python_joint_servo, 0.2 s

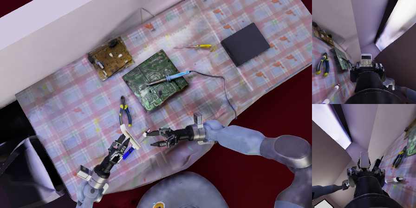R joints -5 37 -80 76 128 7 -69, 461 -99 171, 38 90 21, 50 0 -87, 87. L joints 22 -49 41 -78 -110 6 46, 520 -31 207, 38 -90 22, -50 0 87, 59. Camera 481 -135 1089, 10 -7 -99, -52 -86 1
right.servo_j([-0.086, 0.648, -1.397, 1.330, 2.233, 0.119, -1.211])
right.gripper.move(0.087)
left.servo_j([0.389, -0.864, 0.721, -1.363, -1.925, 0.109, 0.811])
left.gripper.move(0.059)

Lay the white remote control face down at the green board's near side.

right.servo_j([-0.087, 0.647, -1.396, 1.330, 2.233, 0.119, -1.210])
right.gripper.move(0.088)
left.servo_j([0.389, -0.864, 0.719, -1.363, -1.925, 0.105, 0.811])
left.gripper.move(0.018)
